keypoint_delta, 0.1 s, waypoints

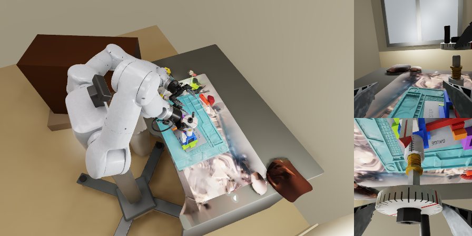R 60 906 616, 69 70 16, -23 1 97, 76. L 69 952 781, 67 -1 -74, -74 7 -67, 82. Camera 1118, 0 82 57, 100 0 0

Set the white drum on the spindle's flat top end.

R499503505497500515504499485 L500500500496501497503501503
